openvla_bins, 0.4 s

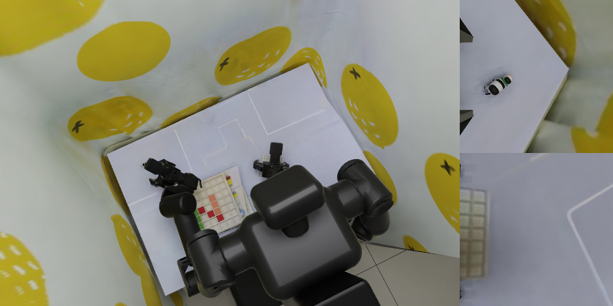R 173 42 1435, 5 -26 96, 100 9 -2, 103. L -294 76 1351, -63 -11 77, 41 -89 21, 67. Camera 1410, 0 -21 -98

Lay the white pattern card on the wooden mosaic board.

128 130 125 128 127 128 206 120 111 131 130 115 80 147
